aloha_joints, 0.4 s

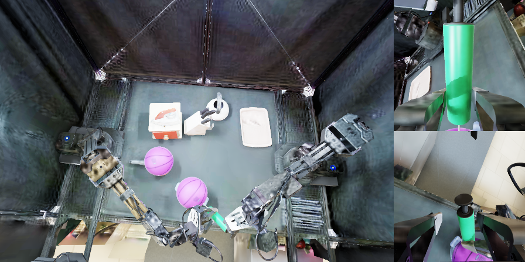R joints 37 -1 8 14 58 -85, -299 -148 232, -42 18 -89, -38 85 36, 47. L joints -42 40 -21 67 64 -44, -263 -80 155, 41 -79 -46, -68 7 -73, 24. Camera -296 0 1042, 39 1 -92, 8 -100 2
[-0.734, 0.693, -0.366, 1.173, 1.123, -0.768, 0.40, 0.645, -0.021, 0.142, 0.251, 1.021, -1.481, 0.77]

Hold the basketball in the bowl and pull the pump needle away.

[-0.733, 0.691, -0.361, 1.169, 1.122, -0.768, 0.00, 0.530, -0.030, 0.111, 0.235, 1.095, -1.251, 0.52]
